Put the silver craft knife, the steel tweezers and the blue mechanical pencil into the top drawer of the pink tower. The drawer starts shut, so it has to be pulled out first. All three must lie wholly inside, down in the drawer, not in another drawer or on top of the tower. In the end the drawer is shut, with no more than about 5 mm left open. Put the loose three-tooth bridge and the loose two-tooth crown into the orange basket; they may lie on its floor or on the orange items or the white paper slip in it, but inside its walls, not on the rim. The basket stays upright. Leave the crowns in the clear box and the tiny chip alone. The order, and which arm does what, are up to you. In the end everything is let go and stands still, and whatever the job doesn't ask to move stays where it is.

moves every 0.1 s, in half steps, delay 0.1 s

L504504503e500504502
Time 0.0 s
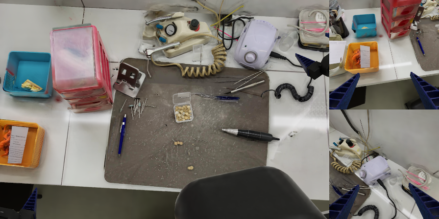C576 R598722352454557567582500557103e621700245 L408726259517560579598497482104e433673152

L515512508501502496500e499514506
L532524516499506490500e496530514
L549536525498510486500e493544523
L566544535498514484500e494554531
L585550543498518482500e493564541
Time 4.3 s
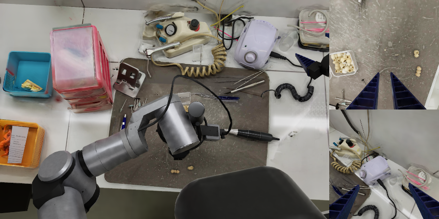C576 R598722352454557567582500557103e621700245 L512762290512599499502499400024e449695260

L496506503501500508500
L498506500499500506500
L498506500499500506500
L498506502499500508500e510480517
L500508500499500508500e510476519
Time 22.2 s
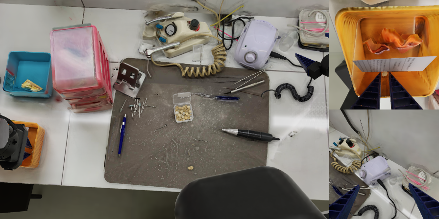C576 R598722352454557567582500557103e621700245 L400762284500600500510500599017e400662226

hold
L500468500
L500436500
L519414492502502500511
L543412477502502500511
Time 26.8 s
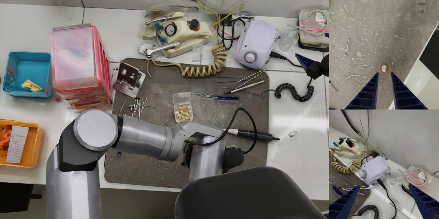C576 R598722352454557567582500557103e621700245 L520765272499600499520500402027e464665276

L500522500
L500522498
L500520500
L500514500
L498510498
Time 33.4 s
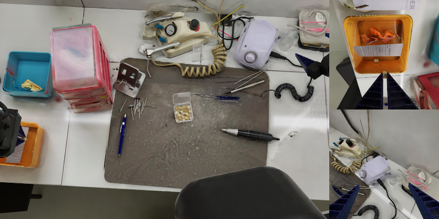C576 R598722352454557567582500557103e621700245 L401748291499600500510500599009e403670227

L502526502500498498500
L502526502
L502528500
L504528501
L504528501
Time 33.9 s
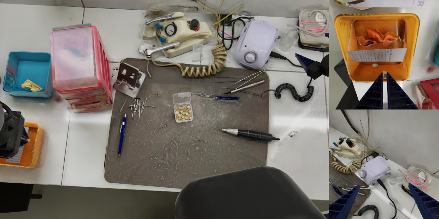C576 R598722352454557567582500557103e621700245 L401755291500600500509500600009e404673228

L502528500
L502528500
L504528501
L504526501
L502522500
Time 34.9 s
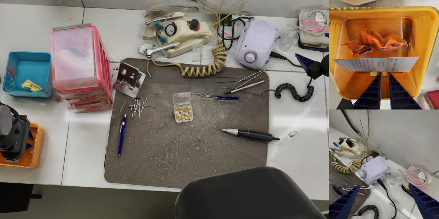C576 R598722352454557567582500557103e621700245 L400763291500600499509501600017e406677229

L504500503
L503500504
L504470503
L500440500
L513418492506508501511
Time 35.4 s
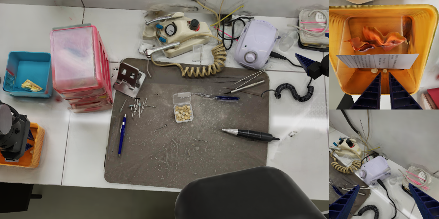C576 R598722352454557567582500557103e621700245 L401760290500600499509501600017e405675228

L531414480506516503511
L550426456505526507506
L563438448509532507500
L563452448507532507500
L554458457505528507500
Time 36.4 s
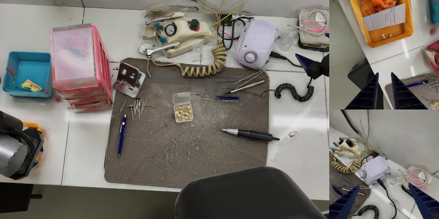C576 R598722352454557567582500557103e621700245 L416737278494600507536495593027e398659213

hold
L506506503500506500500e502506502
L515526510502520502500e503522510
L534550521503538504500e508546519
L559568530507556505500e514562528
L581574541509572507500e521572537
L605574546511580509500e530576546
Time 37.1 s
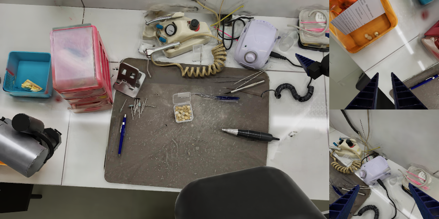C576 R598722352454557567582500557103e621700245 L426750284493599515571494570027e401669218

L624564553517586510500e538574551
L637552550519588511500e542568550
L639538546519582511500e546560550
L630522537519572509500e542548546
L606510526517556508500e534534535
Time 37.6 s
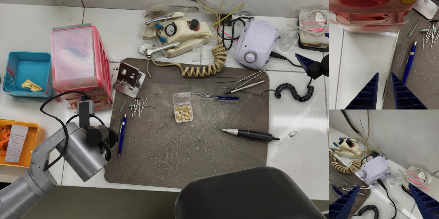C576 R598722352454557567582500557103e621700245 L459762297502594535600498502027e410685230

L565504515511534506500e521518521
L528502506504514501500e509506509
L506500503
hold
hold
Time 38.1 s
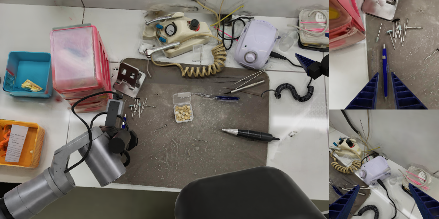C576 R598722352454557567582500557103e621700245 L468762299506592538599499487027e414689233

hold
L501506496500500500495
L499510490500498500495
L498516484
L500516484
L502518488
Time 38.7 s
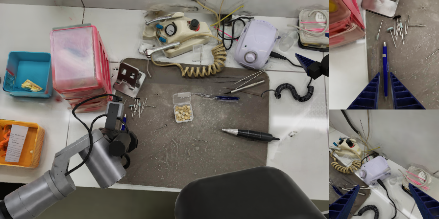C576 R598722352454557567582500557103e621700245 L467764297505592539599500488023e414690232

L501520492
L501522494
L499520496
L501516496
L500512498
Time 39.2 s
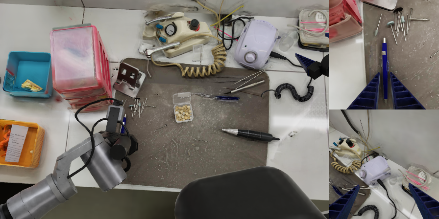C576 R598722352454557567582500557103e621700245 L467769296505592539599500488023e414691230

L500508498500500500477
L500504498500500502477
L501502496500500502490
L501502496498500500492
L501502496498500500492
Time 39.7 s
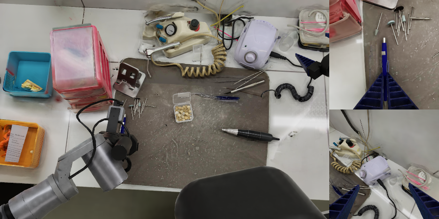C576 R598722352454557567582500557103e621700245 L467769296505592539599500488009e414691230

L501502496500500500492
L494474497
L490446497498498500492
L466424502497490496492
L442418496495486493492
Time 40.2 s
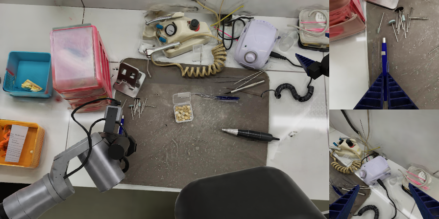C576 R598722352454557567582500557103e621700245 L465763294505593536599499489009e412687230

L428418497495484493492
L430420497493484493492
L429422501493482493492
L429420505495482493492
L426420509495484493492
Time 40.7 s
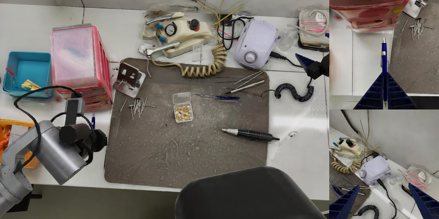C576 R598722352454557567582500557103e621700245 L446742291507596528599491507009e401668224

L426422509495482493492
L424424512495482493492
L424424510493482493492
L422422512493480495492
L425420514493482493492
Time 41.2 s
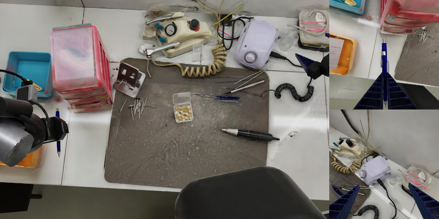C576 R598722352454557567582500557103e621700245 L428723292510597521596485523009e398653219

L436430512495484493492
L442440511497486496492
L469466506498494498492
L489486507
L502496502
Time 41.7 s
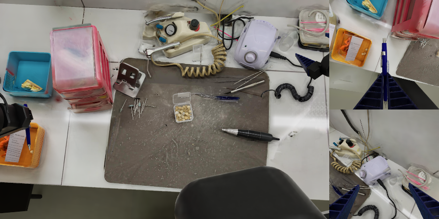C576 R598722352454557567582500557103e621700245 L417712293512598518593483532009e398648220

L502496502
L502496502
L502496502
L502496502
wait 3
R496500501e500500502
R481502504497500506500e495502507
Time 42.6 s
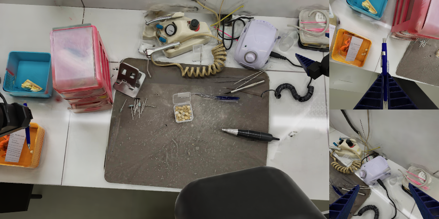C576 R598722352454557567582500557103e620700245 L417712294512598518593483532009e398648220

R461504509495500509500e490506515
R440508514492498515500e483508522
R419510516489498519500e478508529
R401508517487498522500e473510535
R383506517485496524500e468510542
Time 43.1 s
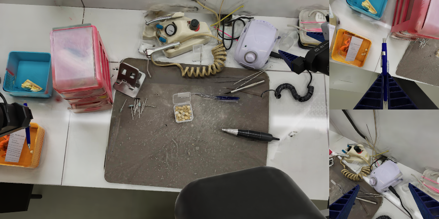C576 R581724355445556562581517556103e616702251 L417712294512598519593482532009e398648220

R367504515482494526500e464508548
R352500509479492525500e457506553
R340496501477492525500e452502556
R327490494475490525500e448498560
R321486483473488521500e442494561
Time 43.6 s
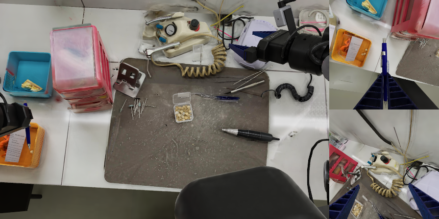C576 R543723356429552548570547553103e605702264 L417712294512598519593482532009e398648220

R314482472472486516500e437488564
R314480457470486514500e433482564
R317480446469486508500e429476561
R323480432471486502500e426470559
R331482421474486497500e424464555
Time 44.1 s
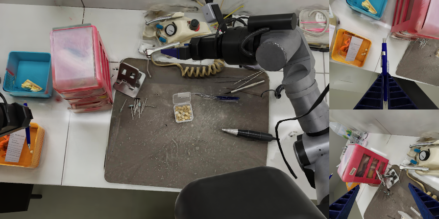C576 R496718345420554525559568543103e588697279 L417712294512598519593482532009e398648220

R346488413475486493500e423458548
R361494409478490487500e422454544
R377502407482492484500e425450537
R393508407486494480500e425446531
R412516414489498476500e426444525
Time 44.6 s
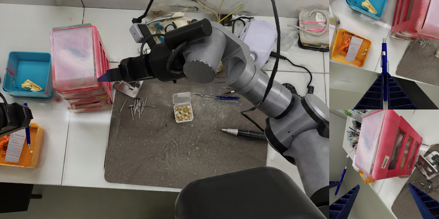C576 R461717321425566507565569532103e568686290 L417712294512598519593482532009e398648220

R430522422495502473500e427442519
R446528436501506474500e432442511
R458530448505506474500e437442506
R470532464507510475500e439442502
R481530477511514477500e444444497
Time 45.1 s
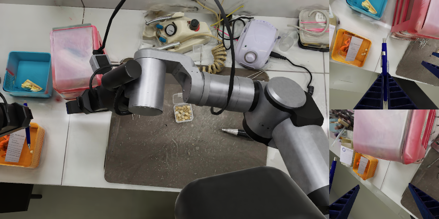C576 R447724305443582510581553526103e552672293 L417712294512598519593482532009e398648220

R489526491515514480500e450448494
R494522503516514482500e453452490
R498518514518514484500e457456488
R501512520520514488500e465460487
R503508525519514490500e469464488
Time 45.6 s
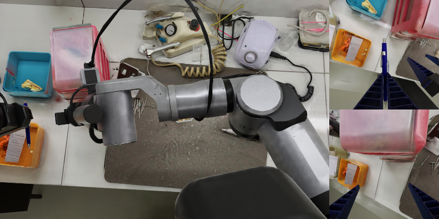C576 R446730306458586529591537519103e540660291 L417712294512598519593482532009e398648220

R503504525517512492500e474470486
R503500525515510496500e479474489
R503498523512508498500e485480492
R502498516510506497500e489486492
R501498510506504499500e493492495
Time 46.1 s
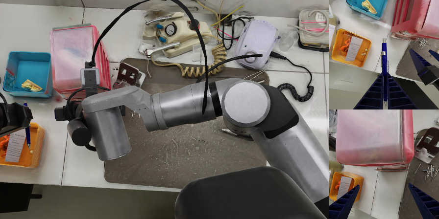C576 R447730311465584541594532515103e535654288 L417711294512598519593482532009e398648220

R501498506e498496498
hold
hold
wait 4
R497502506494498501460
R495506509487494504460
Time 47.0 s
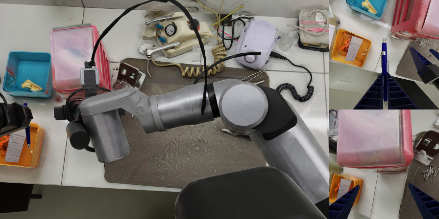C576 R447730312465584542594531516090e535654288 L417711294512598519593482532009e398648220

R490508515481494508460
R488510515475494509476
R492504511483498508489
R494504513489500505500
R491508505489496505500
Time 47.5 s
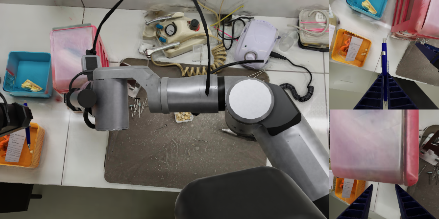C576 R445732315459587527591538516048e537657289 L417711294512598519593482532009e398648220

R491508509489498505500
R493508507494500503500
R491506505e491496495
R492508503e489496492
R495508507
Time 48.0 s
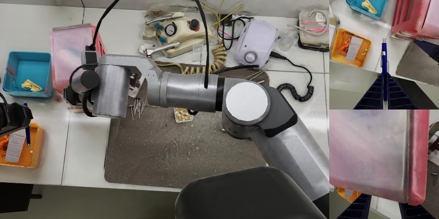C576 R443734317457587523590541514048e536658288 L417711294512598519593482532009e398648220

R496506503498500500473
R498504498498500500473
R499500496498500502485
R502502498500500500492
R502502500500500500492
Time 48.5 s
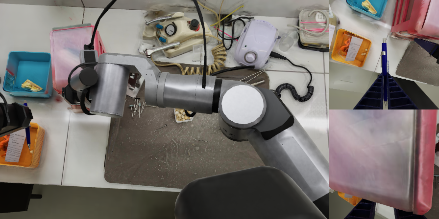C576 R442734318457587523590541514030e535658288 L417711294512598519593482532009e398648220

R502502500500500500492
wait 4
R504502488
R505502476
R506502472
R506502472
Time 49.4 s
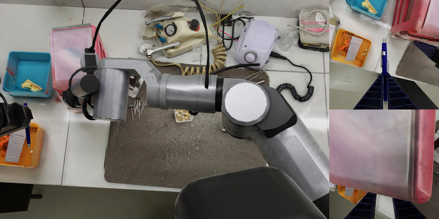C576 R443734314456587523590542514030e536658289 L417711294512598519593482532009e398648220

R506502471
R506502471
R508502471
R508502469
R508502469
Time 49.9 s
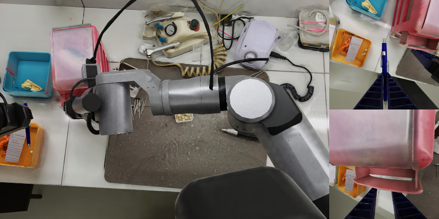C576 R444734307456587523590542514030e538656290 L417711294512598519593482532009e398648220

R508502471e500482502
R508502471e500480502
R508502473
R508502473
R508502471
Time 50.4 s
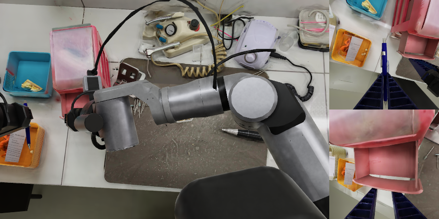C576 R445734300456587523590542514030e539654291 L417711294512598519593482532009e398648220

R508502471
R508500471
R508502471
R508502471
R508500471
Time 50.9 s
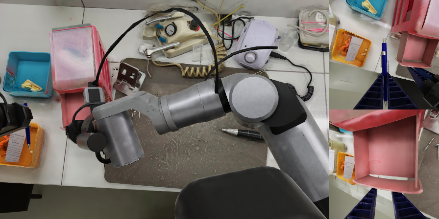C576 R446734293456587523590542514030e539652291 L417711294512598519593482532009e398648220

R508500471
R506502483500498498514
R503502494500500498512
R500500498500500500507
R497498496
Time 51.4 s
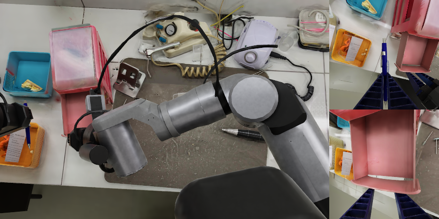C576 R448734289457587523590541514041e539651291 L417711294512598519593482532009e398648220

R497498496
R497498496
R512476485500500500490
R527454475500502500490
R554440489503512496494
R576440502505520491500e531436510
R572446507507518491500e528442506
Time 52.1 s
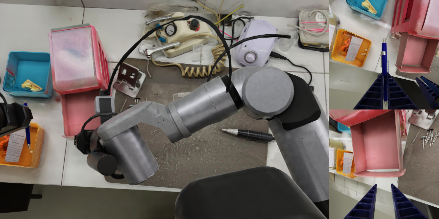C576 R456726287461588527592538507032e543645293 L417711294512598519593482532009e398648220

R559456508507516493500
R532476502504508497500
R506490499
hold
hold
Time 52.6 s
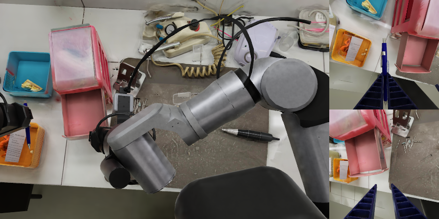C576 R466719289467589533594534501032e550639295 L417711294512598519593482532009e398648220

hold
R522512545500516498500e515508508
R599554654500554488500e555534527
R730614764502596472500e604564540
R678586679501568478500e575546526
R758604655502576468500e586554517
R681570596501552478500e557536510
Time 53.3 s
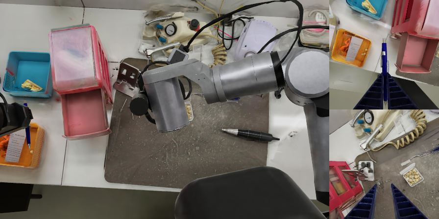C576 R506737331505590543583520449032e565647299 L417711294512598519593482532009e398648220

R807592603501574460500e590550506
R848586566502578454500e597554497
R769560539501556464500e573538495
R627528499500526482500e533520494
R555510499501512492500e514510498
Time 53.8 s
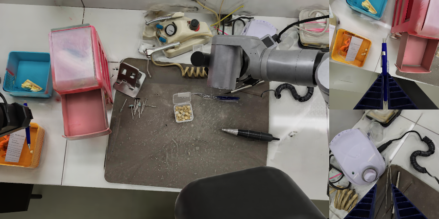C576 R568753347549581531552502415032e582657300 L417711294512598519593482532009e398648220

R536506499499506494500
hold
hold
hold
L512504502e501508504
L542514505499500496492e504532519
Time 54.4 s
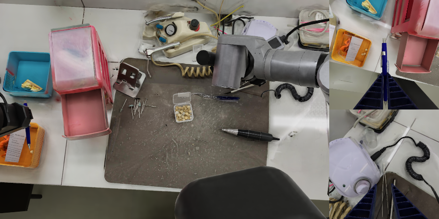C576 R573754346552580530550500413032e583658300 L418712294512598519593482532009e399652222

L579524510497502494492e507560535
L605526514499502492492e518580547
L619516518503500490492e527590552
L617506517506496489492e536590551
L605498518506494489492e540580548
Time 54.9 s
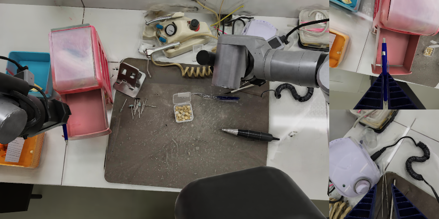C576 R573754346552580530550500413032e583658300 L444717297519596519591475534009e403667231

L581492515507492491492e537562537
L549492510507494495492e525538521
L518496502e509514507
hold
hold
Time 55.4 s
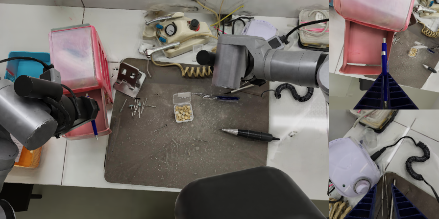C576 R573754346552580530550500413032e583658300 L455716300523595523588470536009e409678237

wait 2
L496512501
L495522505
L497528508498500498492e489482492
L499530506e485474492
L493528505
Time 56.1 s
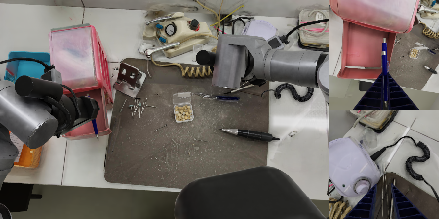C576 R573754346552580530550500413032e583658300 L454720301523595523588470537009e408677235

L497528506496500499492
L497528510e496486503
L498526514e494482503
L491518519
L491514523
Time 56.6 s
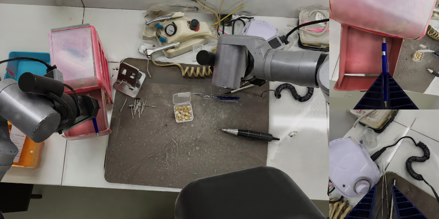C576 R573754346552580530550500413032e583658300 L453727303523595521588470538009e407674235

L492508527502500500492
L492508527
L492508527504502501492
L493510525e501490510
L495512522508500503492e498492502
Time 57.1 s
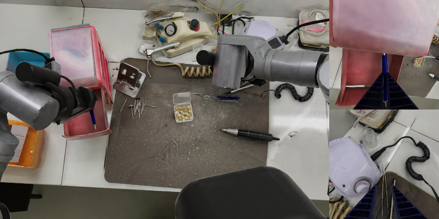C576 R573754346552580530550500413032e583658300 L451729310523594523588469536009e408675237

L494514517511498506492
L497520510515500506492
L497524504519500507492
L500522498519500507492
L503520496519502507492
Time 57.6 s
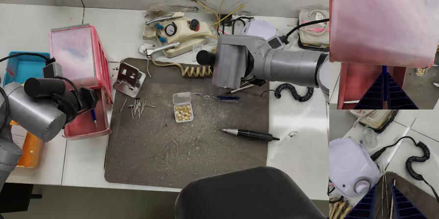C576 R573754346552580530550500413032e583658300 L450733313517591538589469533009e407676233

L506510499512502504514
L510502499502500500512
L506498503500500500509
L504500501
L499474494
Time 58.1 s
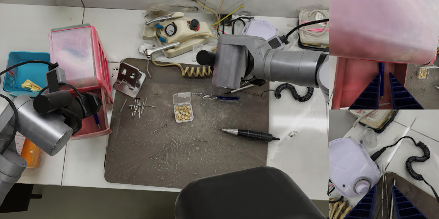C576 R573754346552580530550500413032e583658300 L451734313516589542590469531020e405676229

L497446490
L472428484498502502500
L451428473494502503500
L433434469489502505500
L427440468487502504500
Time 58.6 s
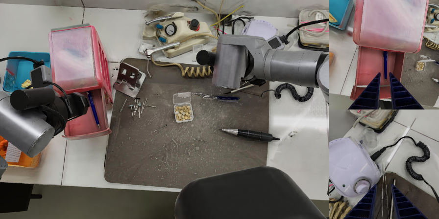C576 R573754346552580530550500413032e583658300 L443719306516592535591472530020e402667227

L424442468487500504500
L426442468487502504500
L424442468487502504500
L424440468487500504500
L435448471488500502500
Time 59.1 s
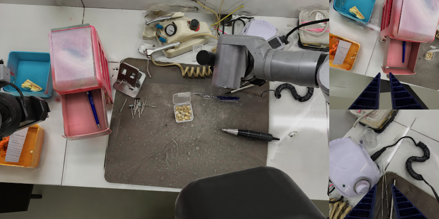C576 R573754346552580530550500413032e583658300 L424705296513597523593480531020e399654223

L447456477490500503500e499446492
L471476490e499460492
L488494500
hold
hold
